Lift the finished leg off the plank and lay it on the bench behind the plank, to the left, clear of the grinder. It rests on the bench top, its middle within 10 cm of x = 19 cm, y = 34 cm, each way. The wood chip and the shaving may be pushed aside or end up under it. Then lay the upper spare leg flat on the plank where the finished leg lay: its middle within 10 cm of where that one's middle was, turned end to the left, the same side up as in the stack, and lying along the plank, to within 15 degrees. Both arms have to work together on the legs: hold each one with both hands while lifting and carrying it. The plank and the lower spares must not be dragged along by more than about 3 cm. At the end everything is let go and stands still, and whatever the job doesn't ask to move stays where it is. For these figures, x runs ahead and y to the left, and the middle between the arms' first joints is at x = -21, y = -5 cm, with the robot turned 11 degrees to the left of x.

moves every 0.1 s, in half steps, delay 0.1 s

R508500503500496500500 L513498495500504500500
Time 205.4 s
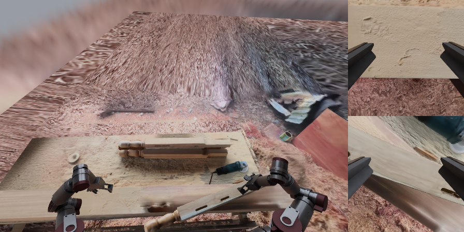C546 R614768349494596528574486565082e668723320 L385777338501600501600499506082e347730310

R514500505499492502500 L524498490500508500500
R529500508499486502500 L547494482500516500500e505476521
R538500512499482502500 L565490477502522501500e513466531
R551502514498478503500 L580486473502530501500
R561504514495472504500 L598484469502534501500
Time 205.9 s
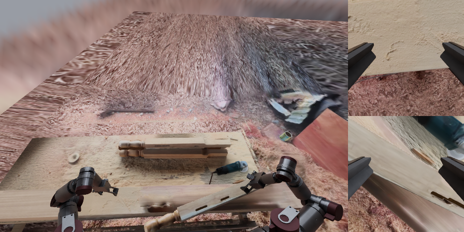C546 R618768352487595527563487577082e676719309 L397775333501600501600499491082e352726316

R570506515495472504500 L609486464503538500500e572466565
R571506518495470504500 L610488465501540498500e577458561
R572506516495470504500 L609488467500538500500
R566506517495468504500 L611490463503538500500
R567506520495468504500 L612492462503538500500
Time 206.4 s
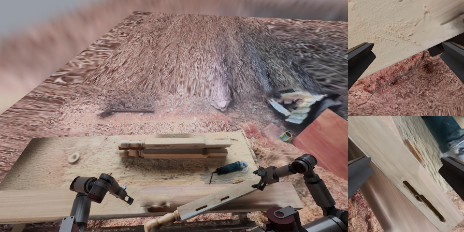C546 R636769357477596518535491593082e685710292 L425772324501600501590499457082e374719331

R561508521495468507500 L612494462501538498500e611468529
R559508520495468507500 L615496461501538498500e612470518
R558510521495468507500 L611496463501536498500
R555510522495466507500 L614500460500538500500
R556510525495468507500 L614502460500538500500
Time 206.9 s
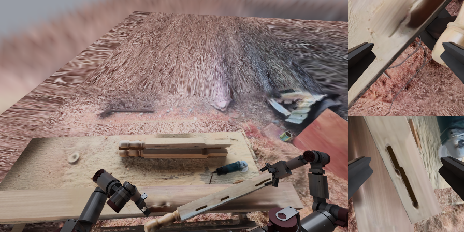C546 R654772361470595504502496600082e681716302 L455771314502600501569500427082e404713337

R549508525495468507500 L611504461501536498500
R549508525497470505500 L610504458501536498500
R540504523498476506500 L595504466500530500500
R530506516497480505500 L581506472500524500500
R524512504493482503500e439470562 L559506478501518498500e539462486
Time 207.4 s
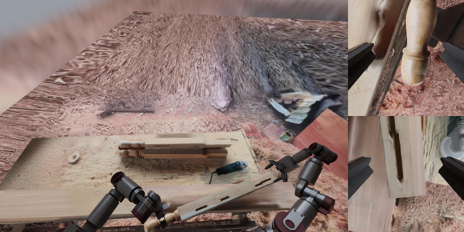C546 R669775366468595494475498597082e669716321 L482772304503600501540500409082e429708332

R514512498498486503500e448470549 L539504486501510498500e521458495
R503510492498490503500e465478532 L518500498
R496506492496494502500e481490516 L506500502
R492502497
R494498501
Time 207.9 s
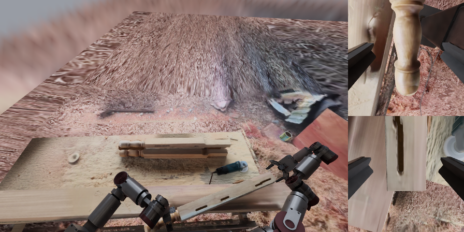C546 R672776366468594491468498595082e661712329 L489772302503600502533501406082e434702329

hold
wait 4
R499514502501500498500 L502514501
R499526502502500494500 L505528503
R498536496501498491500 L507544505
R496544495499498492500 L507554505499500502500e493508503
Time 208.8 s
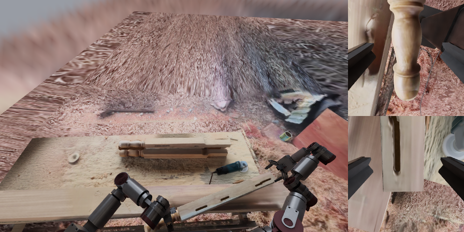C546 R672779367471595493467497594082e660716329 L491776302503600502533501406082e434704329

R495538494 L503548502e492500504
R493530495e507528483 L501540506
R495524497e511522481 L502530501
R496520495 L501524498
R498518496 L500522500
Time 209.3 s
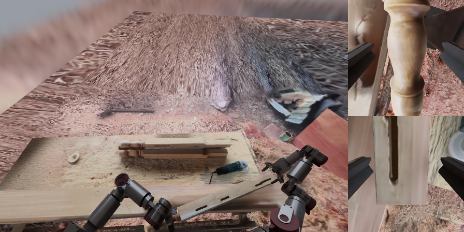C546 R670787367473596492466499594082e659724326 L492787303503600501533500406082e433707329

R495518497 L498520499e495494504
R495518497 L500520500e495488504
R495518497 L500518503
R497518498 L499518502
R497518498e509514484 L500518503
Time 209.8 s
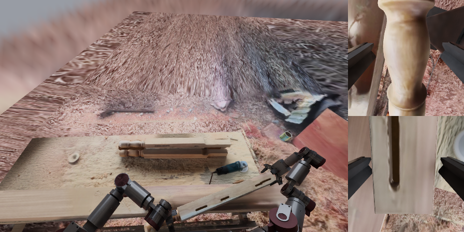C546 R669791366473596491467499594082e659727325 L492792303503600501533500406082e433707329

R495516497e510514482 L500518500
R499516494 L501518498
R500510497 L500510500
Le498490503
Le498490503
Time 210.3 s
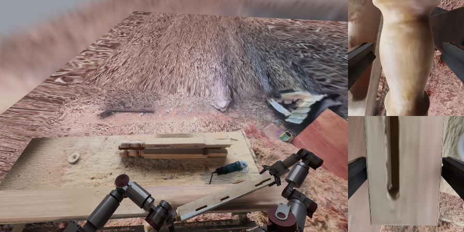C546 R668795366473596491466499594083e660729323 L492796302503600501533500406082e433709329

hold
hold
hold
R500500500501500498460 L500500500500500500460
R500500500501500498460 L500500500500500500460
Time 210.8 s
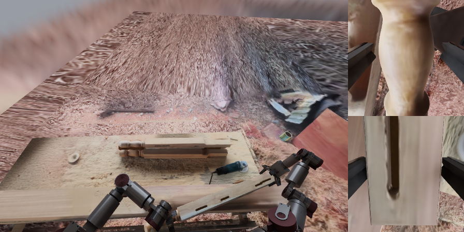C546 R668795366474596491467499594079e660730322 L492796303503600501533500406077e433709329

R498502499500500500460 L500500500500500500460
R500500500500500500460 L500502500498500499460
R499500502500500500460 L501502498498500499460
L500500500500500500460
R500484500 L498484499
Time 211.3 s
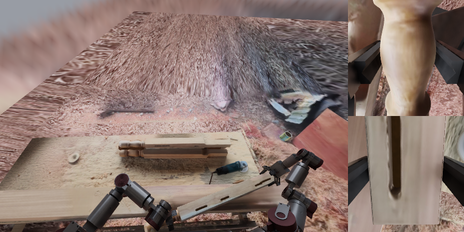C546 R668795366474596492467499594075e660730322 L492796303503600501533500406057e432708330

R500468500 L500466500
R482450502 L481448509
R467434506 L463436521500504500490
R436448511502504501490 L429450538500506500490
R411466516502506501490e474520513 L401468550501506498490
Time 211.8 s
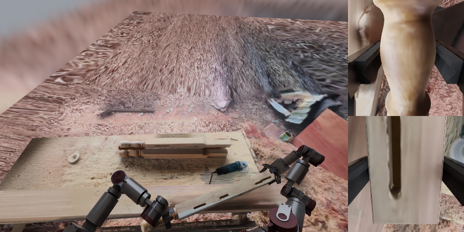C546 R663784365475596491468500595075e658729325 L486785305503600500532499405057e426704332

R398484514499506502490e473526508 L387484560501504498490
R400492510500504500490 L387494560500506500490
R399498512500504500490 L385500559500506500490
R400502510500504500490 L386502557500504500490
R398502514500504500490 L386502557500504500490
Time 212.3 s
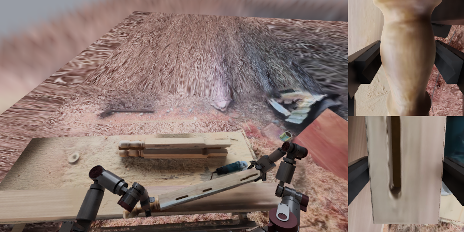C546 R637781369474596493474500597075e652734327 L457782319503600501526500403057e396705338

R396500512500504500490 L384504558500504500490e370532470
R395498514502504501490 L384504558500504500490e375534459
R395500514502506501490 L383506555498504499490
R392500512500506500490 L383504555
R390498513500504500490e447504524 L383504555500502500490
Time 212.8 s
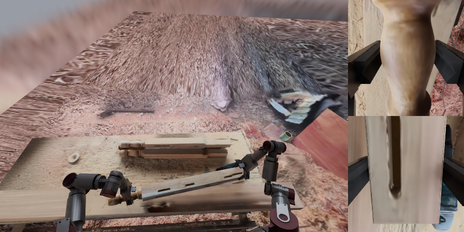C546 R611781372474596494480501598075e639739332 L427783334503600500519499402057e365710329

R390498513502504501490e451500522 L383504555500502500490
R392498515502504501490 L383504555500502500490
R390498513502504501490 L383504555500502500490e441506444
R389498512502504501490 L385502556500502500490e454504451
R389498512500504500490 L384506553500502500490
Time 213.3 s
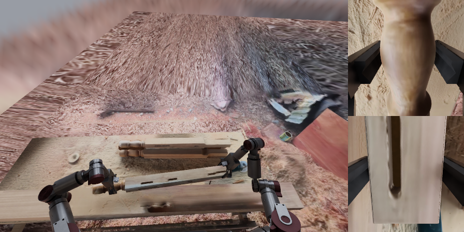C546 R583782375474596496486500599075e623740337 L397783349504600500513499401057e344710315

R388496514500504500490e437484517 L384504553500502500490
R388496514502506501490e439482513 L386502554500504500490
R389496512502506501490 L388500555500502500490
R387502511 L388508555500502500490
R386508513502504501490 L390514555501504498490
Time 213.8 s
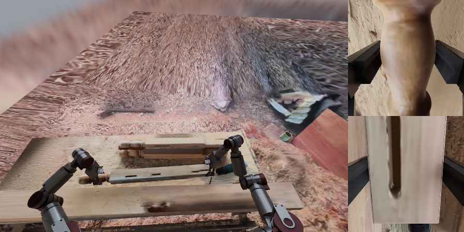C546 R555783379474597497492501600075e605737340 L368785364504600499507499400057e339708308

R395532510502506501490 L400536552501502498490
R402554507 L408556548500502500490
R437570502500502500490 L440574529
R467578501 L472582515
R487568498 L489570502
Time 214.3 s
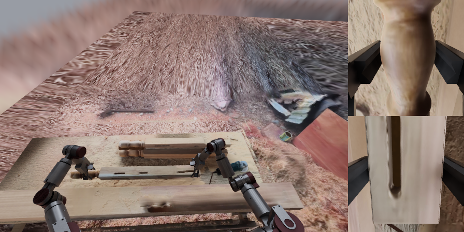C546 R532795381474596499497500600075e591737337 L345798375505600500502500400057e342710312

R497554498 L498556499
R498538499 L501542498
R498528499e490512486 L501532498
R497514500e490506490 L498516499
R497504498
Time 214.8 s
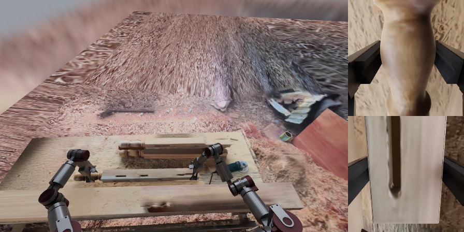C546 R532807381474597499497500600075e591742334 L345810375505600500502500400057e344715313

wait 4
R499500502 L500502500
R499502502 L502504501
hold
R499502502
R500504500 L500504500
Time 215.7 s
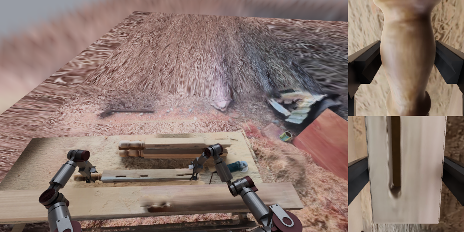C546 R532808381474597499497500600075e590742333 L344810375504600500503499400057e344715313

R500506500 L500506500
R500506500 L500506500
R500504500e489502492 L498506499
R500506500e487502491 L500504500
R498504499
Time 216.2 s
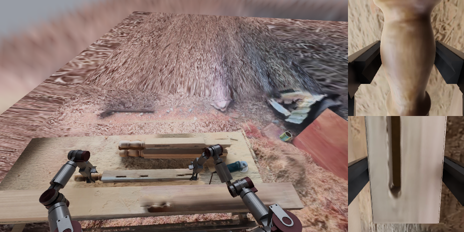C546 R532809382474597500497500600075e589743333 L344812375505600500503500400057e344716313

R498504499 L500504500
R500500500 L500500500
R500500500 L500500500
R503502500
hold
R500502500500500500514 L500500500500500500519
R500500500500500500509 L500500500500500500519
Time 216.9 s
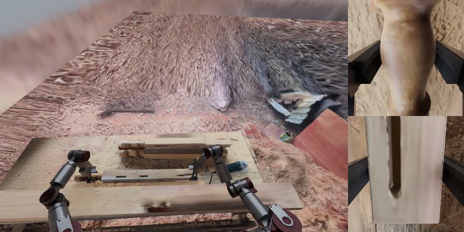C546 R532809382474596500497500600075e589743332 L344812375505600500504499400058e345716313

R500500500500500500508 L500500500500502500516
hold
hold
hold
hold
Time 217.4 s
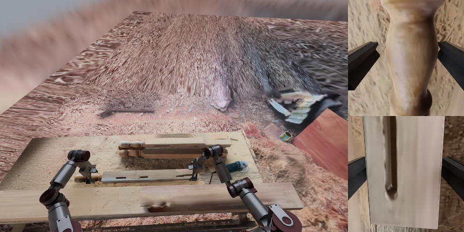C546 R531809381473596499496500600082e589743332 L344812375505600500504500400074e344715313

R504484501 L500486500
R510468500 L499470502
R516440502 L496446502
R523422502 L496426502
R533402509 L505406511504500498500
R542390513503500500500 L515392520507500497500
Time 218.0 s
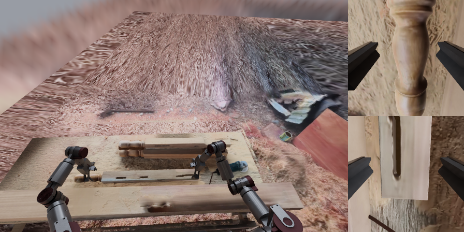C546 R535795381473596499496500600082e590739335 L346799376505600500503499400074e344711313

R565406533511502498500 L542408542513502495500
R586428551516504494500 L567426562519504491500
R600454563520504492500 L581450569520506489500
R605472569522504493500 L587464574522504489500
R609488572522506493500 L593478573522504489500
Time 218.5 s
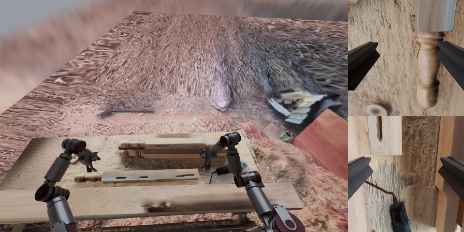C546 R554775393477596513497486599082e599732342 L359780389512598513502513401074e344706315

R610496573523506492500 L593486573521506488500
R609504572523504492500 L593492573521506488500
R609510572522504493500 L594496571522504489500
R609514572522506493500 L594500571522504489500
R609514572523506492500 L593502570521506488500
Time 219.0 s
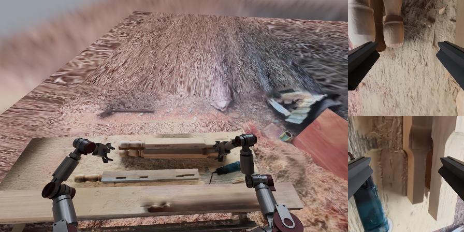C546 R582774413483592534498465594082e616735341 L384776409523591533501534406074e349709319

R607514570523506492500 L593502570521506488500
R607516570523506492500 L593502570520504489500e538532522
R594514561519504494500 L581502559517504490500e539530520
R582512553516504494500 L573504549516504492500
R560510537512502496500 L552504534511502495500
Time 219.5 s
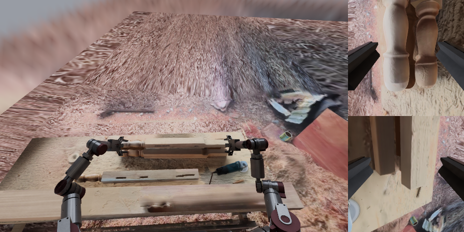C546 R607776431491584554498446584082e630740336 L407775427534581548502551414074e357715324

R542508524510502497500 L536504523507502497500
R522504511 L518502513
R507504500 L506502502
hold
hold
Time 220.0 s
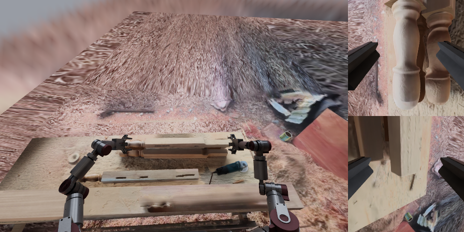C546 R615778436493581558498441581082e634741333 L413775432536578552502555416074e361717326

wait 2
R501510508 L505510511
R503520517 L511518520
R505534528 L524530529
R505546535 L531540536
R500548534 L531546536
R494546533 L529546532
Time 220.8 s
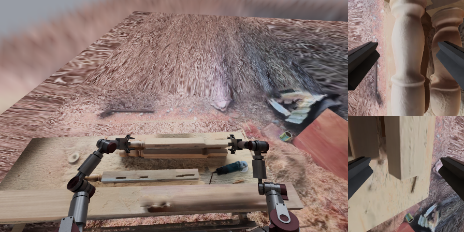C546 R617787442493581558499442581082e633742333 L416784438535578552502555416074e370718330

R493538527 L524538524
R494530523 L522530521
R496522517 L516522516
R496516512 L515516510
R497508508 L513506506
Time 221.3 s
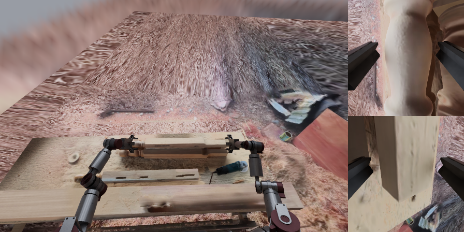C546 R616795448493581558499442581082e629741335 L420793444535578552502555416074e384718335

L508500503e517494504
hold
hold
hold
hold
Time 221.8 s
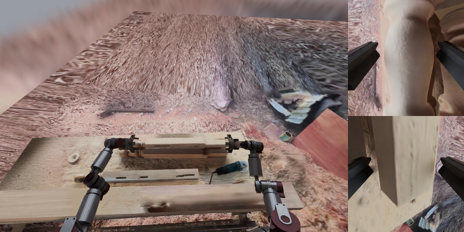C546 R616796449493581558499442581082e629740336 L422793445536578552502554416074e388718335

R500500500500500500460 L500500500500502500460
R500500500500500500460 L500500500500502500460
R498500499500500500460 L503498500500500497460
R498500499500500500460 L502498501501500498460
R501502498498500499460 L500500500500500500460
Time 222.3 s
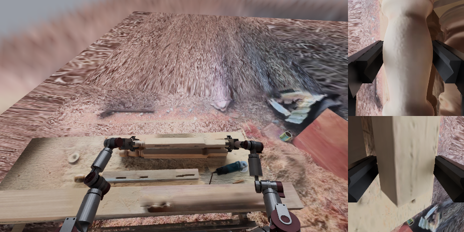C546 R616796449493581558499442581067e629740336 L421793445536578551501555416055e388717336

R500500500500500500460 L498500499500500500460
R499482502 L502482501
R501466498 L497466500
R508440489 L505440489
R515420479498500499490 L512418479500500500490
